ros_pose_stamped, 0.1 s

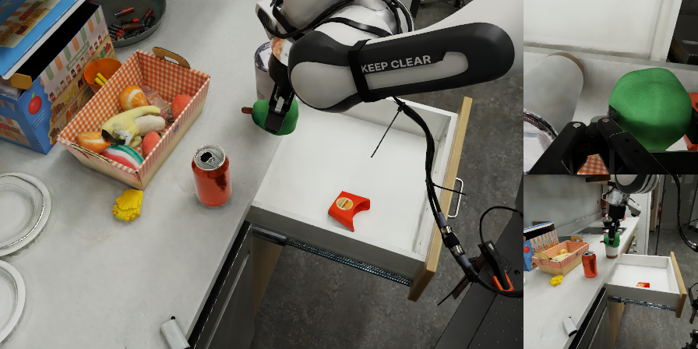R 625 1 339, 19 4 -98, -38 93 -4, 60. Camera 274 493 1041, 35 -44 -83, -79 -62 0
pose: {position: {x: 0.6253, y: 0.0008, z: 0.3389}, orientation: {x: -0.193, y: 0.976, z: -0.001, w: 0.096}}
gripper: {position: 0.0599}

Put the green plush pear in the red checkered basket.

pose: {position: {x: 0.6570, y: 0.0199, z: 0.3530}, orientation: {x: -0.175, y: 0.979, z: 0.001, w: 0.103}}
gripper: {position: 0.0351}
